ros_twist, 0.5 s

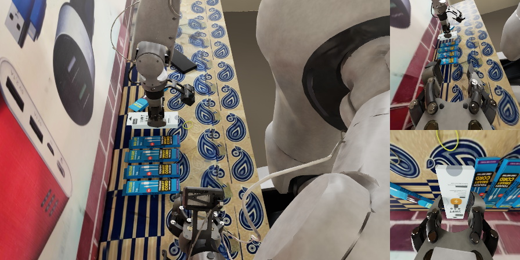R 372 -175 52, 1 0 -100, 1 100 0, 58. L 276 206 198, 10 -95 -29, -97 -3 -22, 57. Camera 288 519 797, -4 -65 -76, -100 5 0

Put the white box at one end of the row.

right_twist: {linear: {x: 0.002, y: -0.002, z: 0.000}, angular: {x: 0.00, y: 0.00, z: 0.05}}
right_gripper: {position: 0.051}
left_twist: {linear: {x: 0.000, y: 0.000, z: 0.000}, angular: {x: 0.00, y: 0.00, z: 0.00}}
left_gripper: {position: 0.058}
